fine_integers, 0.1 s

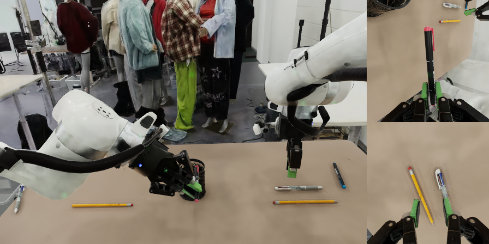R 502 -316 85, -13 3 -99, 96 -26 -14, 36. L 347 -36 148, 0 -74 -67, 0 -67 74, 10. Camera -140 -56 555, 90 6 -43, 4 -100 -6
50153,-31560,8471,-24047,-18461,1269,3581,34721,-3638,14772,23099,36,-46,994

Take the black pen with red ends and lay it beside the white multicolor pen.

48848,-28751,10013,-24529,-16715,1702,3584,34742,-3626,14778,23091,29,-32,0
